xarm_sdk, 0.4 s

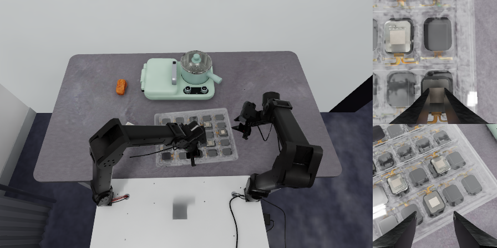R 281 -252 125, 24 56 -79, 92 -39 0, 41. L 190 -82 32, 3 -41 -91, -100 -8 0, 16. Camera -145 -11 916, 48 -3 -88, -3 -100 2
right.set_servo_cartesian([281.1, -252.1, 124.8, -180.0, -37.5, 66.9])
right.set_gripper_position(394)
left.set_servo_cartesian([189.7, -82.4, 31.8, 180.0, -24.6, -85.6])
left.set_gripper_position(156)

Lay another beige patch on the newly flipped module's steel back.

right.set_servo_cartesian([281.1, -252.0, 124.9, -179.9, -37.5, 67.0])
right.set_gripper_position(390)
left.set_servo_cartesian([190.8, -80.0, 28.3, 180.1, -24.0, -85.0])
left.set_gripper_position(98)
